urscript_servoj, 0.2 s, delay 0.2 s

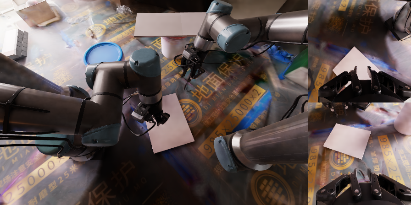R joints 101 -88 122 -114 -77 65, 343 -118 112, -22 19 -96, 81 58 -7, 41. L joints 3 -103 137 -126 -101 -57, 97 46 124, -19 -6 -98, 49 86 -15, 40. Camera -64 32 651, 43 3 -90, 2 -100 -2
servoj([1.7637, -1.5329, 2.1330, -1.9832, -1.3380, 1.1338]) # right
rq_move(136) # right
servoj([0.0473, -1.7988, 2.3850, -2.2076, -1.7709, -0.9959]) # left
rq_move(138) # left

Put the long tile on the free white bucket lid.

servoj([1.8456, -1.5333, 2.1734, -2.0843, -1.3973, 1.1087]) # right
rq_move(137) # right
servoj([-0.0859, -1.7868, 2.4221, -2.2481, -1.7202, -1.1382]) # left
rq_move(137) # left
